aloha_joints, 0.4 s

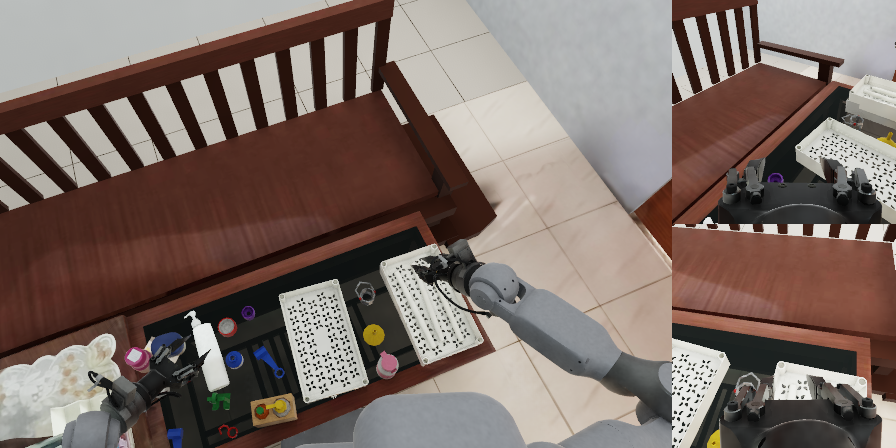R joints -9 26 -42 108 82 -41 13, 526 -168 279, 50 36 -79, 54 -84 -4, 35. L joints 126 -40 -73 -111 -44 4 41, 328 387 302, 69 -49 -53, -57 -82 0, 61. Camera 65 52 1461, 44 -1 -90, -3 -100 -1
[2.202, -0.701, -1.272, -1.931, -0.763, 0.076, 0.723, 0.70, -0.150, 0.457, -0.731, 1.883, 1.434, -0.709, 0.226, 0.40]

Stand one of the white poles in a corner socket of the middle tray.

[2.202, -0.701, -1.272, -1.931, -0.763, 0.076, 0.723, 0.69, -0.022, 0.596, -0.861, 1.873, 1.885, -0.721, 0.767, 0.38]
